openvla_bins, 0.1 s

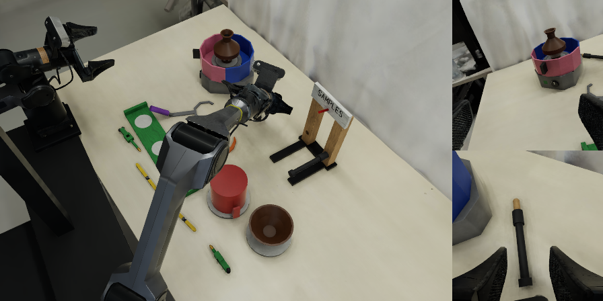R 109 -144 1054, 23 -15 96, 91 39 -15, 39. L -322 -266 980, 80 -34 50, 50 84 -23, 100. Camera 870, 1 -57 -82

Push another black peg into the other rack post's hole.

128 124 133 128 128 123 107 128 128 128 128 128 128 255
